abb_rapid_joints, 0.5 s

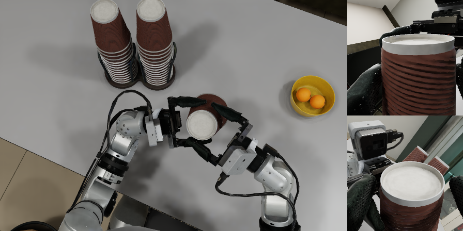R joints -26 -27 7 -17 18 8 54, 293 13 288, 22 97 8, 78 -22 59, 78. L joints -21 11 -2 9 -14 -29 -58, 306 17 267, 24 -88 41, -70 -45 -55, 70. Camera 67 -16 961, 31 13 -94, 38 -92 0
T_ROB_R: MoveAbsJ [-25.6,-27.2,6.9,-16.7,18.0,7.7,54.5], vmax, fine, tool0;
T_ROB_R: g_MoveTo 78.0;
T_ROB_L: MoveAbsJ [-20.6,11.3,-1.7,8.5,-14.4,-29.2,-57.9], vmax, fine, tool0;
T_ROB_L: g_MoveTo 69.8;

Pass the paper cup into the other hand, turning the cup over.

T_ROB_R: MoveAbsJ [-25.3,-26.8,7.0,-16.9,17.8,7.3,54.2], vmax, fine, tool0;
T_ROB_R: g_MoveTo 72.6;
T_ROB_L: g_MoveTo 67.7;
